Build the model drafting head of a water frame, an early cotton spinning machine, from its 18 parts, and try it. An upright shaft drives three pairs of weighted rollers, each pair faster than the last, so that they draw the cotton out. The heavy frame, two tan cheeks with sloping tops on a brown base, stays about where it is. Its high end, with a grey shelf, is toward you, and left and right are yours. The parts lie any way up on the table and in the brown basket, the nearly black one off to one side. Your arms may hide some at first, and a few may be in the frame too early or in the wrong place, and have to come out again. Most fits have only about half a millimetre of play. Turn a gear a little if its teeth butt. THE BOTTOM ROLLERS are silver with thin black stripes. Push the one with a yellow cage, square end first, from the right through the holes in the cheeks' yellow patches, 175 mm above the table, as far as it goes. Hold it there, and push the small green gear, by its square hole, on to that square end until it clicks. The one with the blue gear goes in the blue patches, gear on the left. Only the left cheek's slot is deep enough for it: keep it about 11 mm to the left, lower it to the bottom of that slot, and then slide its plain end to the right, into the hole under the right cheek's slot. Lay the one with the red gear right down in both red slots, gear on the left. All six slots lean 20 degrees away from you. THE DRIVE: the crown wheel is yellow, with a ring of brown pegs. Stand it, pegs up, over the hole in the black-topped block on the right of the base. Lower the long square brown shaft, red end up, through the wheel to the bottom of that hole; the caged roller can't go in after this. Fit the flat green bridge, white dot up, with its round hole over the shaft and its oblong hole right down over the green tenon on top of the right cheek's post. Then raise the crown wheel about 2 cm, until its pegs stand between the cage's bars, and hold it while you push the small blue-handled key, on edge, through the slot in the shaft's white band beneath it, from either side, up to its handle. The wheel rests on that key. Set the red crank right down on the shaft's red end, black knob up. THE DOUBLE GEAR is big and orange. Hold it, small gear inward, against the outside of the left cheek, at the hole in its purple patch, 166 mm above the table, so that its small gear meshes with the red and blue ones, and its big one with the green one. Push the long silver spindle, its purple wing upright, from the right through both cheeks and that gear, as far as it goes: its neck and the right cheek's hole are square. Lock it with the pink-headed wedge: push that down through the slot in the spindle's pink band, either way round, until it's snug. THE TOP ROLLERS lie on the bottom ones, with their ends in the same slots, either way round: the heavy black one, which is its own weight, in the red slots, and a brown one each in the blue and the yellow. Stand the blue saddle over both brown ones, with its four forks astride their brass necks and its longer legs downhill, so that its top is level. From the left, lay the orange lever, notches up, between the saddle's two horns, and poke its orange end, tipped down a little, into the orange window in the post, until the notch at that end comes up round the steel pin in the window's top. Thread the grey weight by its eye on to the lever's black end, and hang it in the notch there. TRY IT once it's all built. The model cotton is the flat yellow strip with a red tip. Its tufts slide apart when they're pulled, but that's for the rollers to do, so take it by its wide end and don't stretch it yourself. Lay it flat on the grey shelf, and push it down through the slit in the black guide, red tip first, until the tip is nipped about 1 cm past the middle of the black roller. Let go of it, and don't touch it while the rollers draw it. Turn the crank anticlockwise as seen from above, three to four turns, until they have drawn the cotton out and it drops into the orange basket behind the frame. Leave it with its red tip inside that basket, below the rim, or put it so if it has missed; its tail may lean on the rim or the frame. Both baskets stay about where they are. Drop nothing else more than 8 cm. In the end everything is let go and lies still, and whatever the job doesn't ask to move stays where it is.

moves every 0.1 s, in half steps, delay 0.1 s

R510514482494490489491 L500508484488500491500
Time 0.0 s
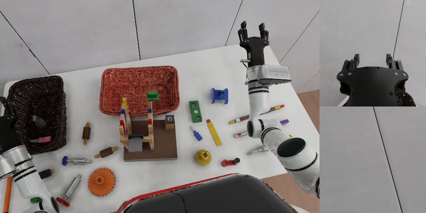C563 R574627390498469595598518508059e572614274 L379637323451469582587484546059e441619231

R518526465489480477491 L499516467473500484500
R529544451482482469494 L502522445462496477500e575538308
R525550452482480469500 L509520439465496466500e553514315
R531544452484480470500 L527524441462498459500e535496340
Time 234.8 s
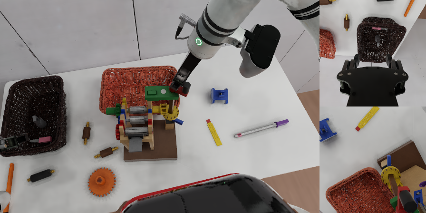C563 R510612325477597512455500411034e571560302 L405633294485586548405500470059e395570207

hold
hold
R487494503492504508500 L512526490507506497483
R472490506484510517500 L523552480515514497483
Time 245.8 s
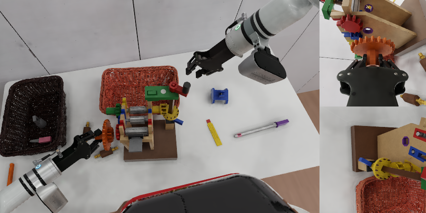C563 R524625340451586509413451499028e593579295 L454658307569522569502595468025e404593225

R562536506493524492500
R560536505493522492500
R562538506492524492500
R563538504492524492500
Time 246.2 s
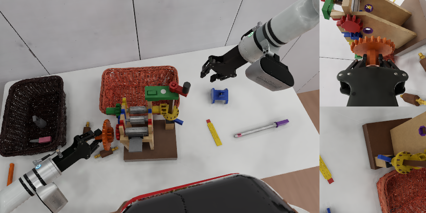C563 R537632341457590513412456517028e599582292 L454658307569522569502595468025e404593225

R561538501493522492500
R563540502493524492500
R565540502492524492500
R564540500492524492500
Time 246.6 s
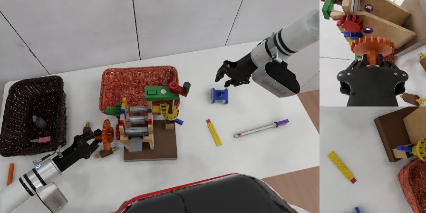C563 R549639342464592514414462533028e603584288 L454658307569522569502595468025e404593225

R566540498493524492500
R566542496493524492500
R566542496492524492500
R564542496492524492500
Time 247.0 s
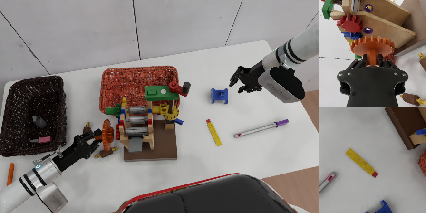C563 R562647341472595515419468549028e607586285 L454658307569522569502595468025e404593225

R564542496493524492500
R540526496495514495500
R543526493495514495500
R551532493495520493500e505516487
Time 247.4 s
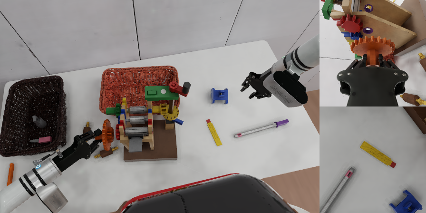C563 R571653341478596515425474560028e609588282 L454658307569522569502595468025e404593225

R566544490492524492500e506518483
R537530492495514497500
R538528494495516497500
R547534492495520495500
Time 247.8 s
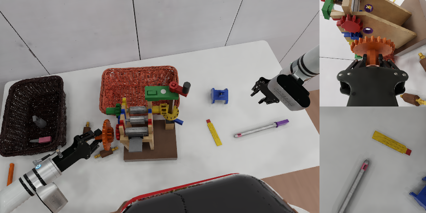C563 R582660340484598513432479571028e611590280 L454658307569522569502595468025e404593225

R562542487492524492500
R537530490495514495500
R537528492495514495500
R545536490495520495500
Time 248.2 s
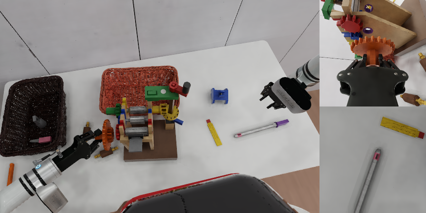C563 R591666338490599511441485580028e611591278 L454658307569522569502595468025e404593225

R561544485491524494500
R538530488495514497500
R535530489495514495500
R544538487495520495500
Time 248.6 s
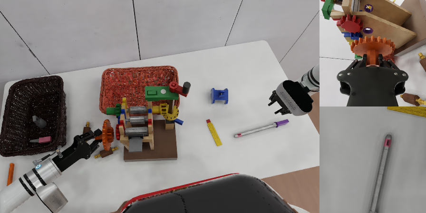C563 R601672336495600508452490587028e612592277 L454658307569522569502595468025e404593225

R555542483493522492500
R536528487495514495500
R525524491497512497500
R524524495497512497500
